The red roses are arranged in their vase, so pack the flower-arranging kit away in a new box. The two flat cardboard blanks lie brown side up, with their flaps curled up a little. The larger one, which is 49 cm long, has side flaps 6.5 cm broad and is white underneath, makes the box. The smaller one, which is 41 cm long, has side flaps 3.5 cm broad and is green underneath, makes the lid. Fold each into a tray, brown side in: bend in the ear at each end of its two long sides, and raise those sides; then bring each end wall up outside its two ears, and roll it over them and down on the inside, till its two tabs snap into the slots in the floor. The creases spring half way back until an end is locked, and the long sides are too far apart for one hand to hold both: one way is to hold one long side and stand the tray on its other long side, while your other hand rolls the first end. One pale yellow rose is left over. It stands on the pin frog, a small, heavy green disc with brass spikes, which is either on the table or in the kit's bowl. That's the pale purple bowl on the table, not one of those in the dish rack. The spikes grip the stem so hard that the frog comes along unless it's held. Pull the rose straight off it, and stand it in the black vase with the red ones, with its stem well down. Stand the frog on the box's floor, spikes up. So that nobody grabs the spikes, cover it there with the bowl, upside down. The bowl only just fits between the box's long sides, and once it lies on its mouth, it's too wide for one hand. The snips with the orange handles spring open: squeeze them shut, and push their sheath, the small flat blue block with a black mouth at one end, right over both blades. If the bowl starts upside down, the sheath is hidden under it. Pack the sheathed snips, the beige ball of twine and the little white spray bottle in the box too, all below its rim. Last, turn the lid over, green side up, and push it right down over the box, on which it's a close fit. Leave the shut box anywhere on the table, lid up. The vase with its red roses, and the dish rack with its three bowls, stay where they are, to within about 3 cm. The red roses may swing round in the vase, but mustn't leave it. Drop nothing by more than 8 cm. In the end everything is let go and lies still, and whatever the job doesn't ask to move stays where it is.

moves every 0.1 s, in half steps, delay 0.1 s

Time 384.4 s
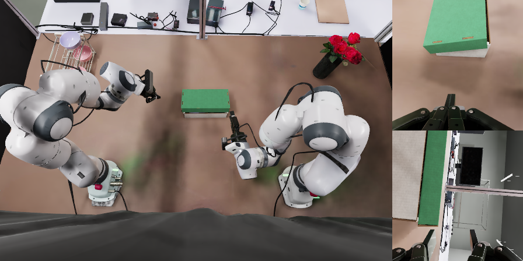C571 R545770368482506598489401504052e595652313 L443775396553585503504500400000e382640314

R505478498
R504484497
R501490498
hold
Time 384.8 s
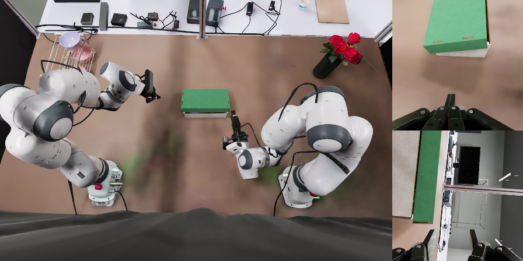C571 R546767368482504598490401502052e596651312 L443775396553585503504500400000e382640314

hold
R497506501
R497506501
R497506501
R497504501
R497504501
R497504501
R497504501
R497504501
R497504501 L525502516
R497504501 L548502534499500502500
R497504501 L563504547500500504500
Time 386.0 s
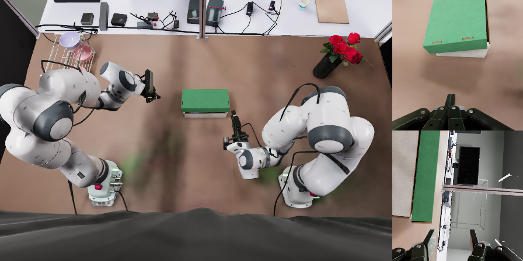C571 R546767368481504598490401502052e596650311 L444775396553585503504501400000e383640314

R497504501 L579510560499500506500
R497504501 L584520568498500508500
R499504502 L577524566497502510500
R499504502 L576526570496502511500
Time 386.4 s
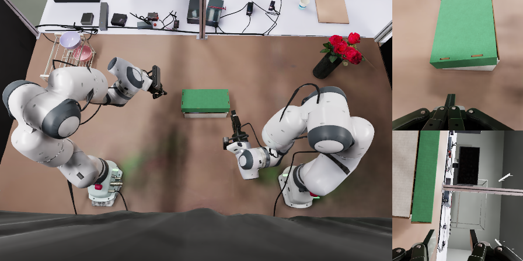C571 R546767368481504598490401502052e596650311 L455773402553585503503502400000e387642318

R500504500 L577526571496502511500
L575522567495502509500
L578522565495502509500
L582524562495502509500
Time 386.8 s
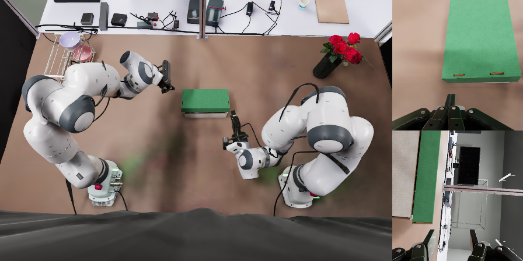C571 R546767368481504598490401503052e596651312 L465775411551586503502503400000e395647324

L576524556493502508500
L581534552494502506500
L582544546494502506500
L576548540494502506500
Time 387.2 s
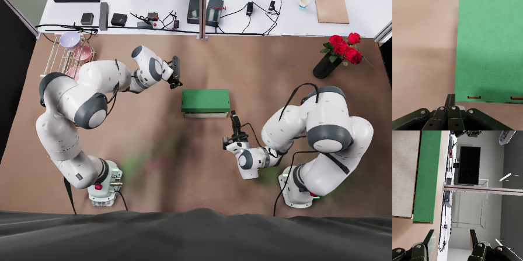C571 R546768368482505598490401503052e596651312 L476776418549587503501503400000e402652329

L578560532494502506500
L579566526494502506500
L572566522494500506500
L574570516494500506500
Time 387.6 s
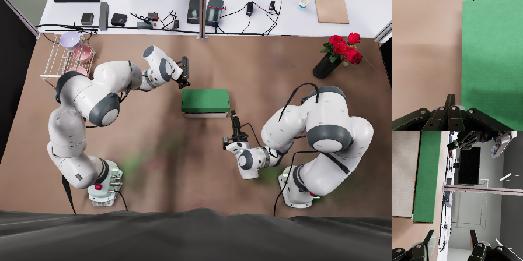C571 R546768368482505598490401503052e596651312 L487783421549587502500502400000e409660334

L576572513495498504500
L559560513
L542542503
L527526492
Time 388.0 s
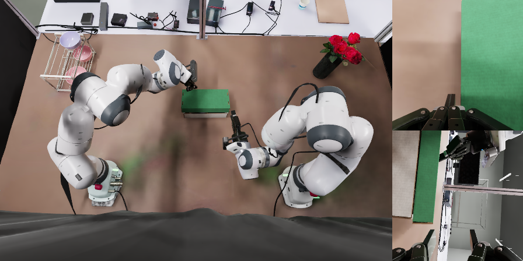C571 R546768368482505598490401503052e596651312 L497791421548588500499501400000e415667338

L515512485
L507504479
L501500478
L497496473
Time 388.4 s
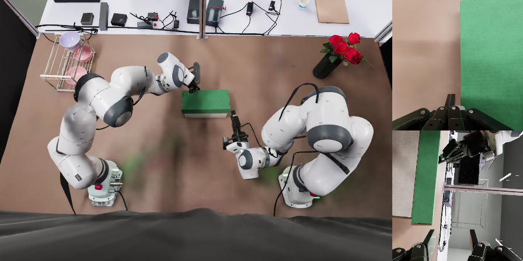C571 R546768368482505598490401503052e596651312 L501793419548588501499501400000e417669338

L494488469
L493482464
L492476461
L492474461
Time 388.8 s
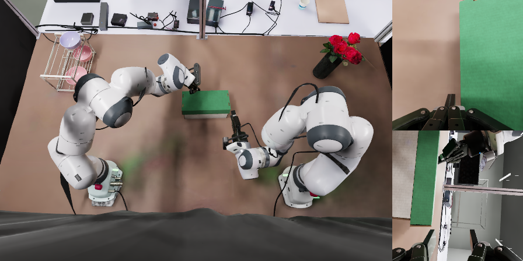C571 R546768368482504598490401503052e596651312 L501792417548588501499502400000e417668337

L492478466
L491484472
L491490479
L491494483
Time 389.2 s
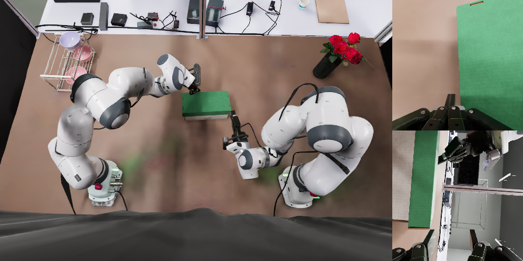C571 R546767368481504598490401502052e596651312 L501789415548588501499502400000e416665335

L491496500
L492498518
L493490533
L495484545
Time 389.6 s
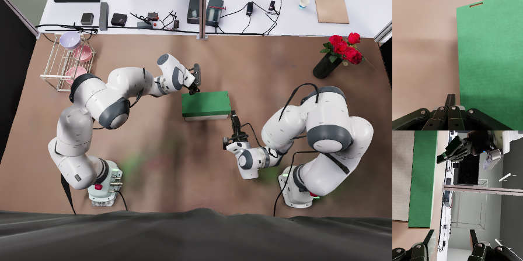C571 R546767368482504598490401502052e596651312 L500789415547588501501501400000e415665335

L503452536
L506422522
L515414485497502510500
L519414453497502517500
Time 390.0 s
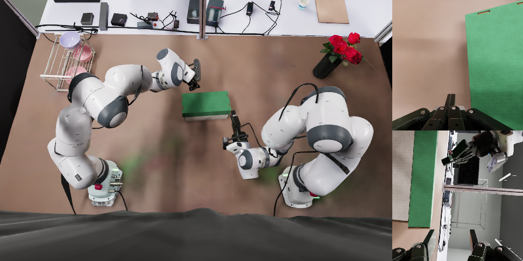C571 R546767368482504598490401502052e596651312 L501783419547588502501501400000e414664334

L520440427497500526500
L518468418498500529500
L508490424498500529500
L497502452498500520500
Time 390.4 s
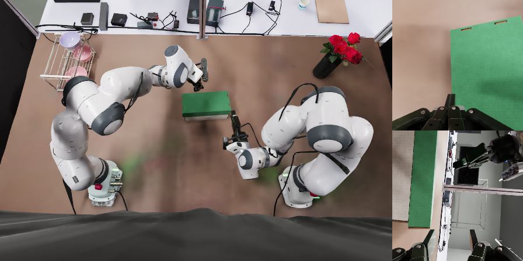C571 R546767368482504598490401502052e596651312 L506773409537593501500501400000e414659327

L490504469497500517500
L487504479497500517500
L487500479497500517500
L493496480498500515500
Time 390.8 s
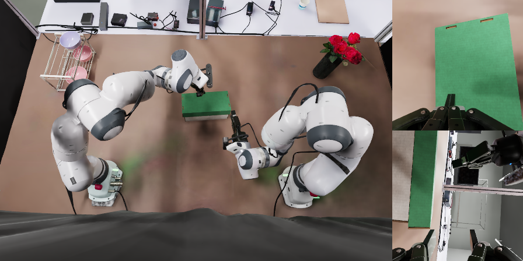C571 R546767368482504598490401502052e596651312 L507774402530595501500500400000e416658323

L496494482499500513500
L495494484499500513500
L493496487500500512500
L494496490499500511500
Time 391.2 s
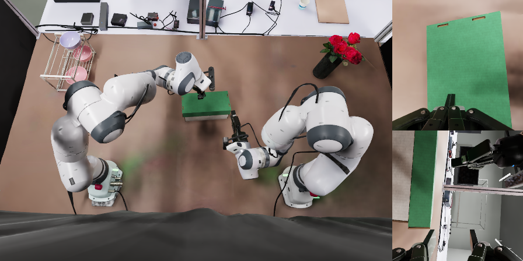C571 R546767368482504598490401502052e596651312 L508774398526597500500500400000e417657321

L493496492499500511500
L492496498499500511500
L492494502500500509500
L493494508501500507500
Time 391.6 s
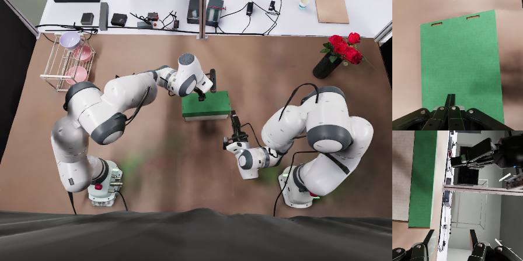C571 R546767368482504598490401502052e596651312 L509774395523597500500500400000e417657320

L492492509
L492494509
L492494509
L495494509
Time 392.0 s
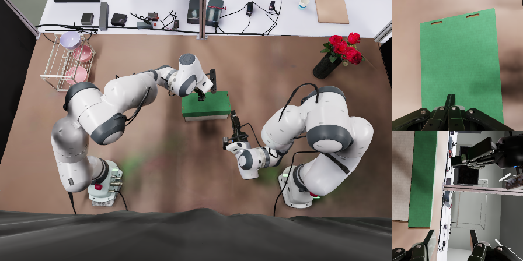C571 R546767368482504598490401502052e596651312 L508774395522598500500500400000e417657320

L499496506
hold
hold
L502504501
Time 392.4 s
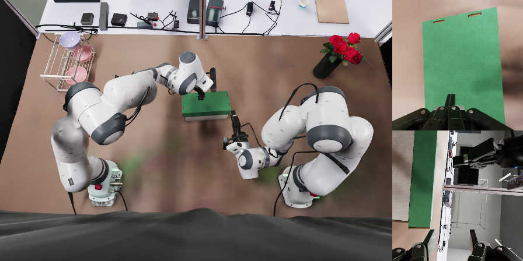C571 R546767368482504598490401502052e596651312 L507773396520598500500500400000e417657320

L502504501
L502504501
L501504503
L501504503
L501504503
L501504503
L501504503
R504522497492506502508 L501504503
R506542497482510504508 L501504503
R505542496484510505507
R501550503480510507500
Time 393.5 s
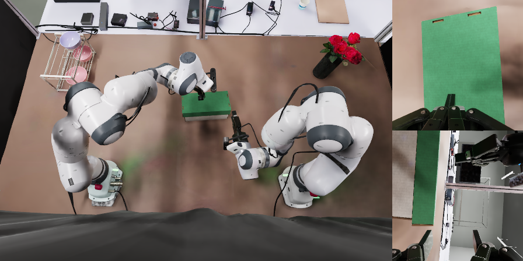C571 R548769368484507598490401505060e596651312 L507773396520598500500500400000e417657320

R497552510477512508500
R499558513475512507500
R500548516481512505500
R502544522483512506500
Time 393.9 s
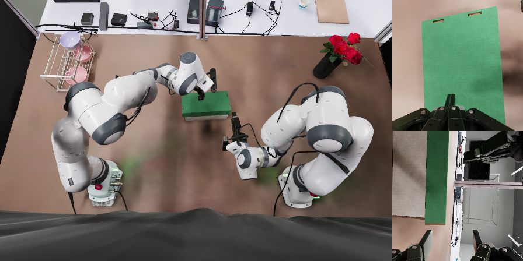C571 R548774367486514598493401513060e596651312 L508773396520598500500500400000e417657320

R502542522484512505500
R502544522484510505500
R502542522484510505500
R502542522484510505500
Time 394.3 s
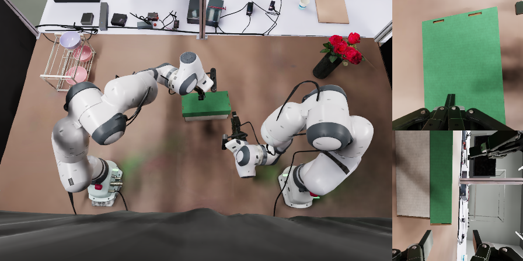C571 R548776369489519598495402518060e597651313 L508773396520598500500500400000e418657320

R500542521485510506500
R499538518486510504500
R498534515488508505500
R498530512489506503500
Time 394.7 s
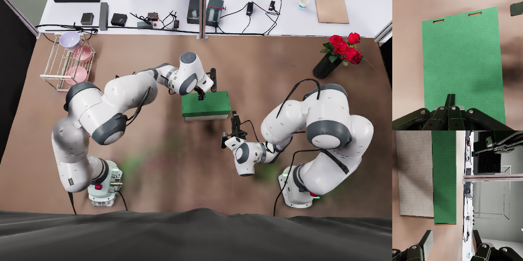C571 R549779371491522597497402522060e597651315 L508773396520598500500500400000e418657320

R497526510492506502500
R497524510492504502500
R497524510492504502500
R498522508495504502500
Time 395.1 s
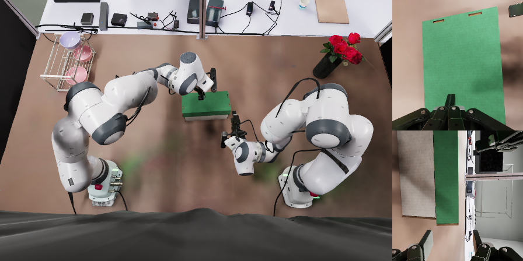C571 R549780371492524597497403524060e597652316 L508773396520598500500500400000e418657320

R497516505
R495510502
R495502497
R495496497
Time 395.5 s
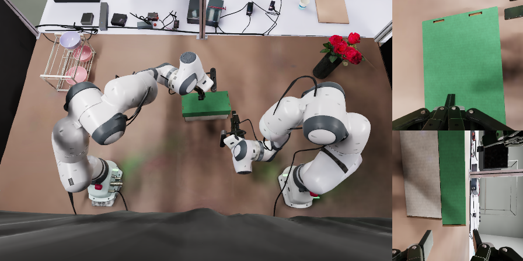C571 R549783372494526596498404526060e597653318 L507773396520598500500500400000e417657320

R497492498
R498490499
R500490500
R502492501
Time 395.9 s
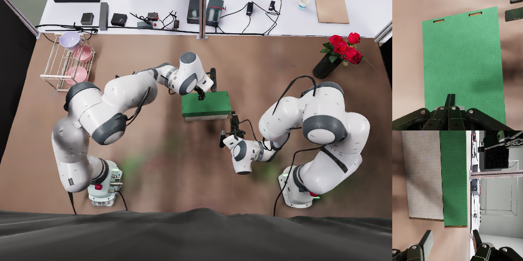C571 R549783372494527596499404527060e597654318 L507773396520598500500500400000e417657320

R502492501
R502494501
R502496501
R501496498
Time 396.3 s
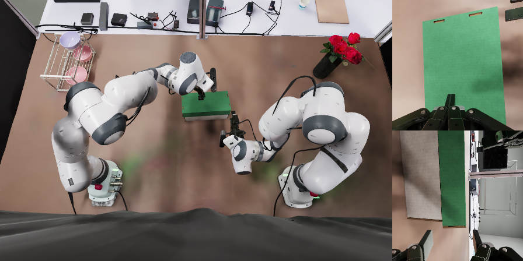C571 R548783372494526596499403526060e597654318 L508773396520598500500500400000e417657320

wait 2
R503496499
R502496501
R502496501
R500496500
R500496500
R498500515
R498504529
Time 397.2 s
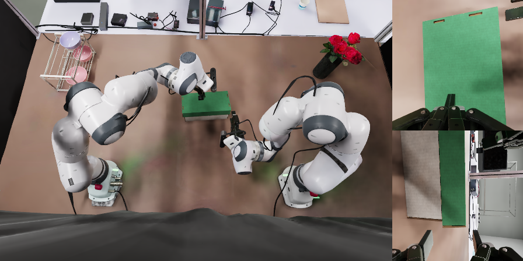C571 R549783372493526596498403525060e597654318 L508773396520598500500500400000e418657320

R499510543
R500516553
R496520555
R491526552
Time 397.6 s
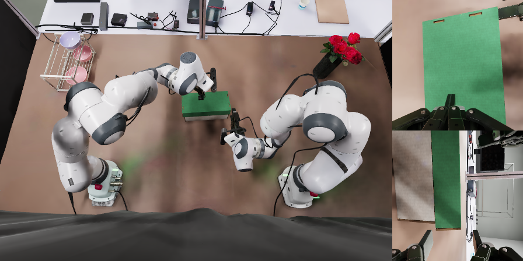C571 R549782377492524597498403523060e598654320 L508773396520598500500500400000e418658320

R488528542494502499500
R489528528494502499500
R488528516494502499500
R490528510495502497460
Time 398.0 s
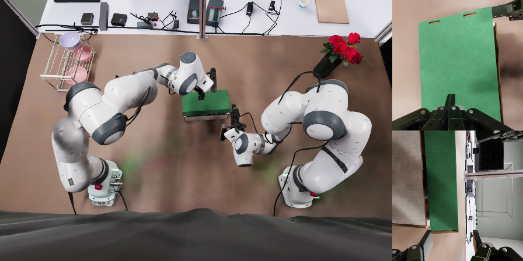C571 R549781382492523597499403523060e599654321 L508773396520598500500500400000e418658320

R488528509495502497460
R488528509495502497460
R488528509495502497460
R489528508495502497473
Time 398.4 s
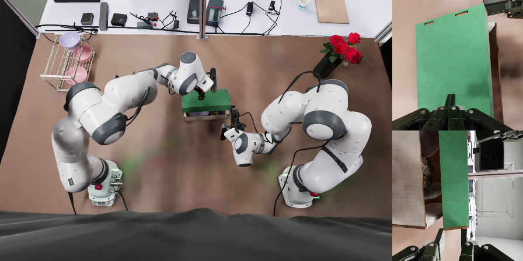C571 R549782382492524597499403524021e599654321 L508773396520598500500500400000e418658320

R493522505497502498484
R495514502
R497506498
R497498496
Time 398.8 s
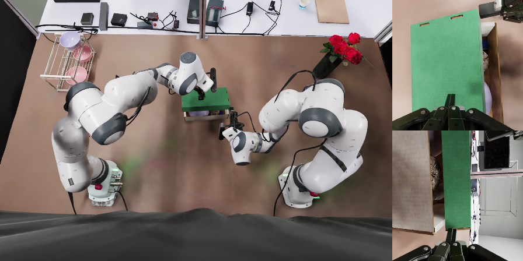C571 R548786384494526596499403526000e598656324 L508773396520598500500500400000e418658320

R497492496
R499490497
R501490498
R503490499
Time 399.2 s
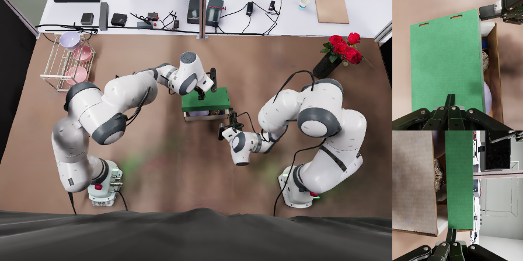C571 R547786383493526596498404526000e597657324 L508773396520598500500500400000e418658320

R504490500
R504488500509500500500
R503484499517500503500
R504486493520500502500
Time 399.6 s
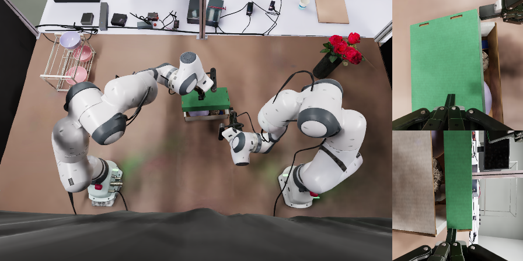C571 R547785384493524597498403524000e597657324 L508773396520598500500500400000e418658320

R504496484521500503500
R507508479517500503500
R510516478514502503500
R511520481510502503500
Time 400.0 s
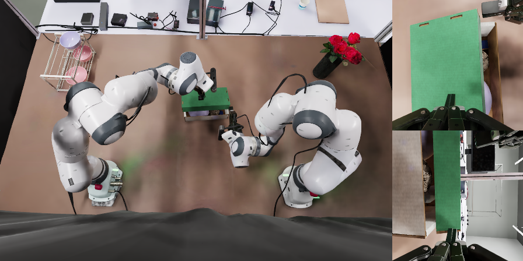C571 R547782383492514599498401514000e593659324 L508773396520598500500500400000e418658320

R511520485507502504500
R509520489505504503500
R507520492505504503500
R506522494507504504500
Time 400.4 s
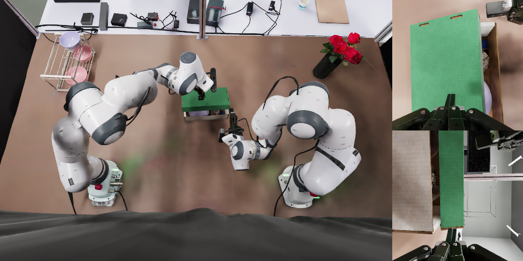C571 R547783381492510599498400509000e590662325 L508773396520598500500500400000e418658320

R507526495506504506500
R506526497504504505500
R506522497
R504518497
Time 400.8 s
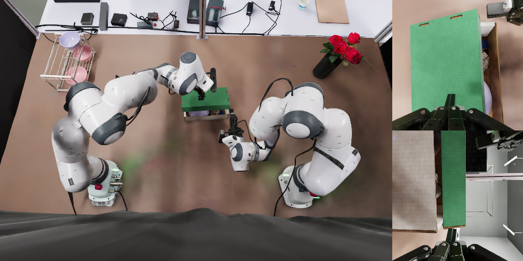C571 R548784380492507599498400507000e587665326 L508773396520598500500500400000e418658320

R504514497
R504512497
R504512497
R504512497
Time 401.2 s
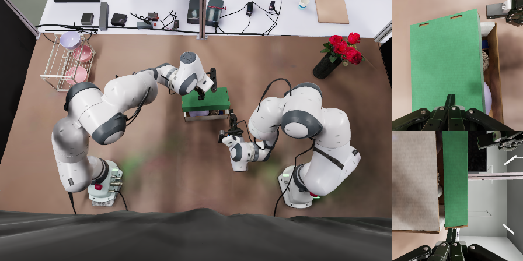C571 R548785380492506600499400506000e587666326 L508773396520598500500500400000e418658320

R504510497
R503506499
hold
hold
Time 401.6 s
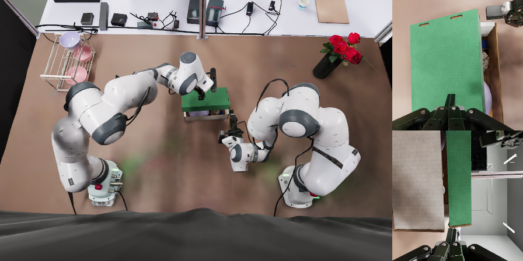C571 R548786380493506600500400506000e586668327 L508773396520598500500500400000e417658320

R502496501
R503496499
R503496499
R503496499
R503496499
R503496499
R503496499
R506494476 L495502529499498493500
R509494455 L490504559500496484500
R508492445 L490506568499496481500
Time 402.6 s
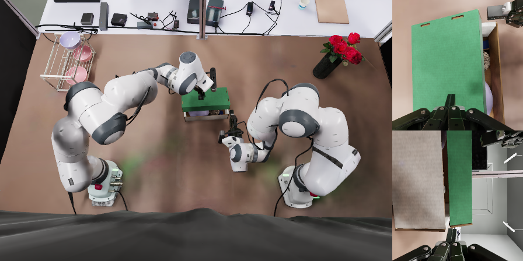C571 R548787379494506600500400506000e586668327 L507773398522598501500501400000e417658321

R507486435493498501530 L486510582499496481500
R508480436485496498530 L490510584498496478500
R509474448483496497529 L500506573500496479500
R506462464476496498540 L505516576500496479500
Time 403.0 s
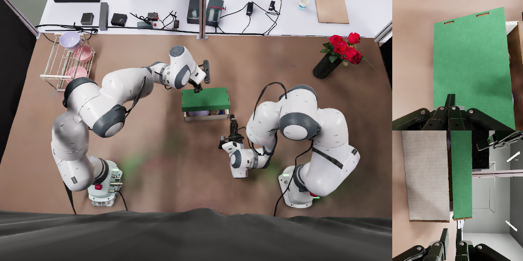C571 R548787370494510599500400510020e585666324 L503774410531595502503501400000e415659327

R507454479470498497540 L506526579500496479500
R508454491471498495540 L511528570499496481500
R510458499481498496533 L512550560499498486500
R513470501491496495521 L516568546498498487500
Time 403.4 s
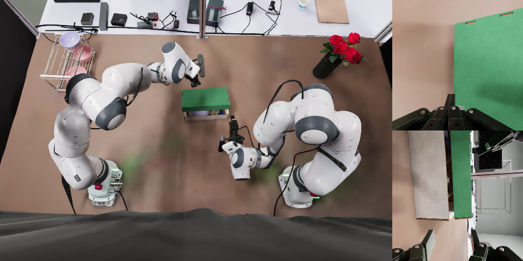C571 R547783366494523597501403523061e592657319 L501778420539592503505501400000e414663334

R515486497496496495509 L521566532499498490500
R513500493496498495500 L522578522499498493500
R509502496496498495500 L523582513
R506500497496498495500 L523568508
